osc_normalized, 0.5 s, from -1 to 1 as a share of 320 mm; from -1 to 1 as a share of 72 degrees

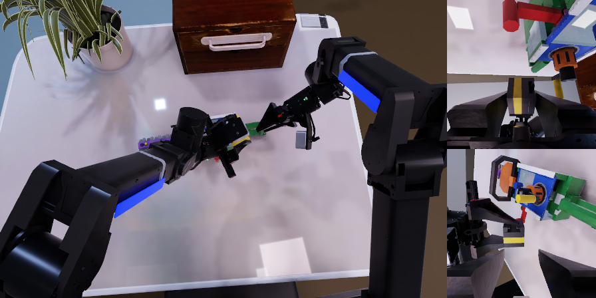R 429 -168 178, -18 79 -59, 22 -55 -80, 44. L 416 -104 150, 25 -78 -58, 96 25 8, 36. Camera 206 -40 759, 30 -3 -95, -16 -99 -2

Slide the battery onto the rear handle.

[-0.001, 0.001, 0.003, -0.003, 0.005, -0.002, 0.03, -0.007, -0.017, -0.005, -0.007, 0.002, -0.004, 0.48]
